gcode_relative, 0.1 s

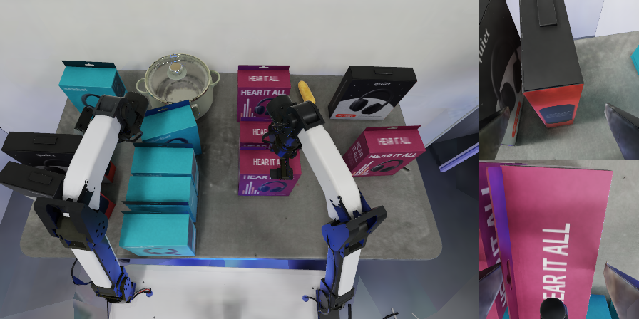R 354 -119 213, 5 11 -99, -100 -2 -6, 87. L 370 386 238, 7 73 -67, 99 -11 -2, 87. Camera -9 -2 945, 44 -2 -90, 3 -100 4

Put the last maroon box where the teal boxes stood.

T1 G91 G1 X2.1 Y-11.9 Z14.3 A1.2 B-2.3 C-0.1 S87.8
T2 G91 G1 X0.0 Y0.0 Z0.0 A0.0 B0.0 C0.0 S87.5
